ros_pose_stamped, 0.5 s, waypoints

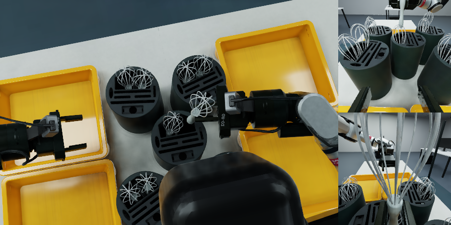R 309 -63 325, 17 98 -11, 99 -17 0, 14. L 341 226 248, -1 -95 -33, -100 -1 4, 62. Camera 146 41 1097, 23 -5 -97, -21 -98 0
right_pose: {position: {x: 0.3088, y: -0.0626, z: 0.3250}, orientation: {x: -0.569, y: -0.479, z: -0.512, w: 0.430}}
right_gripper: {position: 0.0138}
left_pose: {position: {x: 0.3412, y: 0.2265, z: 0.2484}, orientation: {x: 0.586, y: -0.565, z: 0.399, w: 0.421}}
left_gripper: {position: 0.0621}

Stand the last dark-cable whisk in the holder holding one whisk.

right_pose: {position: {x: 0.3078, y: -0.0605, z: 0.2951}, orientation: {x: -0.570, y: -0.478, z: -0.510, w: 0.432}}
right_gripper: {position: 0.0000}
left_pose: {position: {x: 0.3412, y: 0.2266, z: 0.2485}, orientation: {x: 0.586, y: -0.565, z: 0.399, w: 0.421}}
left_gripper: {position: 0.0632}
